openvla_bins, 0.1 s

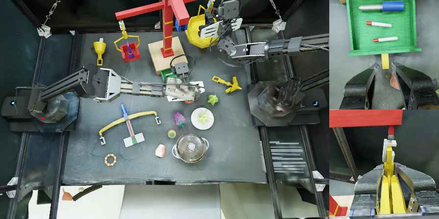R 168 -371 721, -29 -87 39, 96 -28 9, 15. L 72 -76 855, -11 -13 99, 96 -27 7, 21. Camera 828, 0 -29 -96

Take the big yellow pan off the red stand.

128 128 128 128 128 128 0 128 128 128 128 128 128 79
